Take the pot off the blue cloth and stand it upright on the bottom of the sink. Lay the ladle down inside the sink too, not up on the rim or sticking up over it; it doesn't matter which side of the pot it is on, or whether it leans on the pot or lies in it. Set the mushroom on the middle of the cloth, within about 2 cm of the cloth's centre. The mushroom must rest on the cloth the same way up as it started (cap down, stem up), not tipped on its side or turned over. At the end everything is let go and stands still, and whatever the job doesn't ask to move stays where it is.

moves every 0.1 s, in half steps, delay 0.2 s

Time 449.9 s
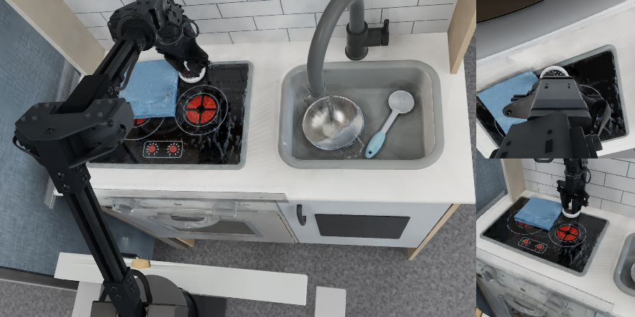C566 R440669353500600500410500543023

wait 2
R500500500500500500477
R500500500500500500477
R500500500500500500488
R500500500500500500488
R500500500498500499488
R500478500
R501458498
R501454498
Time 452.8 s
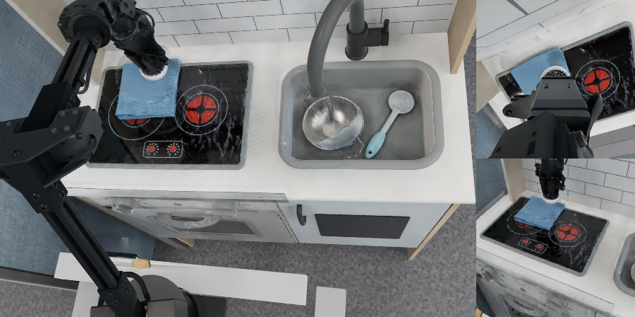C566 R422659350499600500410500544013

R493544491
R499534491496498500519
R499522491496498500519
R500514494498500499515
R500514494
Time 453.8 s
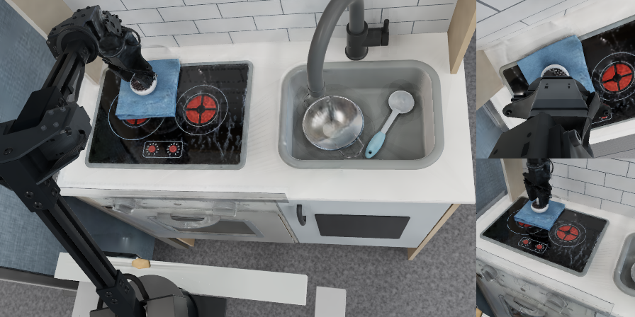C566 R419665348500600501410499544031

hold
hold
R500474500
R499448497
R498422478
R496402460
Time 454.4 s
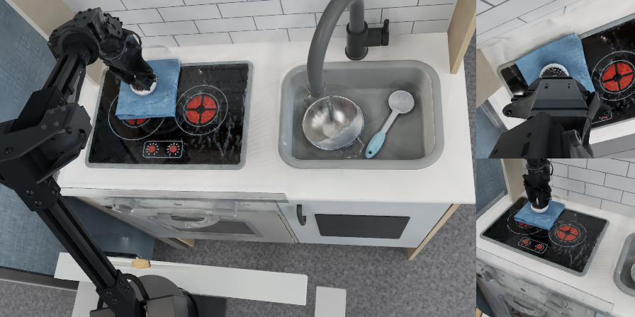C566 R419665347500600498410501544031

R496416462
R496444466
R499472480
R500484494
R501492498
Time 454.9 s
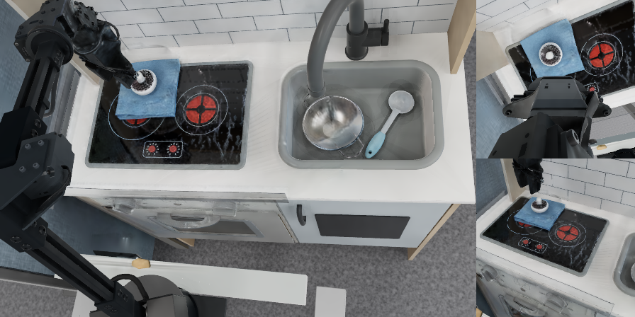C566 R418649340499600500410499544031

R501494496
R501494496
R501494498
R501496498
hold
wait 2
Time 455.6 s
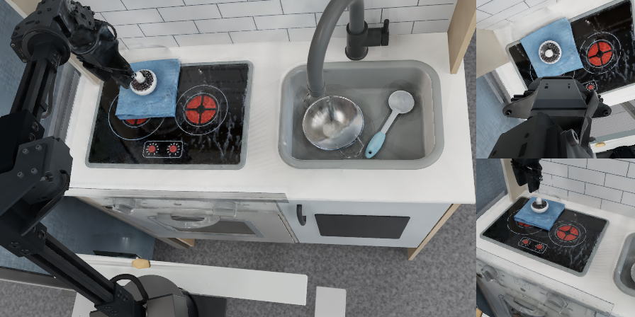C566 R418648340499600500410499544031

hold
hold
hold
hold
hold
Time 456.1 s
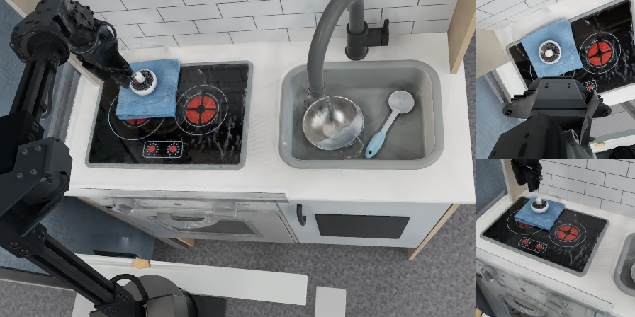C566 R418648340499600500410499544031

hold
hold
hold
hold
hold
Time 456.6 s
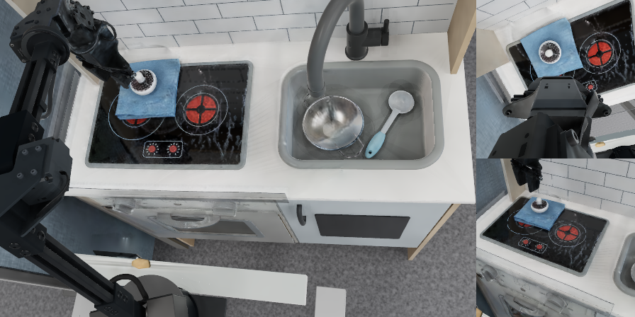C566 R418648340499600500410499544031

hold
hold
hold
hold
hold
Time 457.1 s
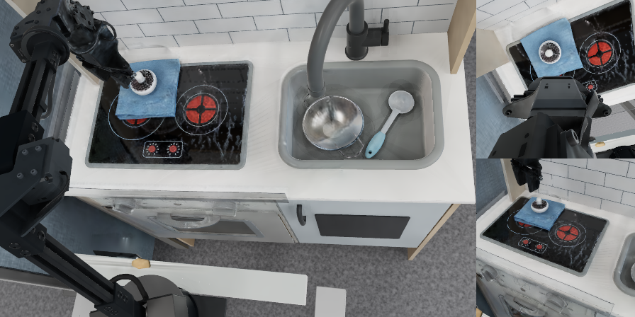C566 R418648340499600500410499544031

done
